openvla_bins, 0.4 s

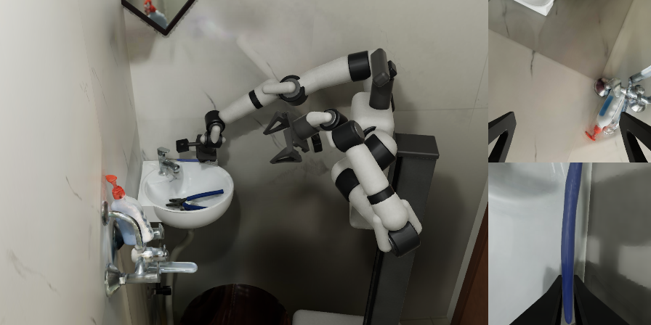R -153 -11 2096, -24 49 84, -9 -87 48, 10. L 72 -43 1511, -77 43 46, 17 85 -51, 89. Camera 1181, 0 -83 -56

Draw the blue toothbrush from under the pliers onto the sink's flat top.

128 127 130 128 128 128 10 128 128 128 128 128 128 253
